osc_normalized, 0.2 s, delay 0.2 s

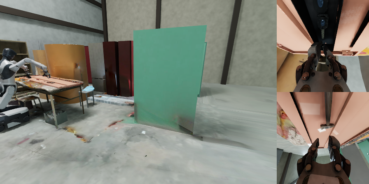R 446 -599 136, 10 -30 -95, 99 3 10, 31. L 582 507 101, 23 22 -95, -92 37 -13, 3. Camera -1482 -3700 657, 88 39 -28, 40 -92 0

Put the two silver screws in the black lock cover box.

[0.000, 0.000, 0.000, 0.000, 0.000, 0.000, 0.47, 0.002, 0.004, -0.025, 0.000, 0.000, 0.000, 1.00]
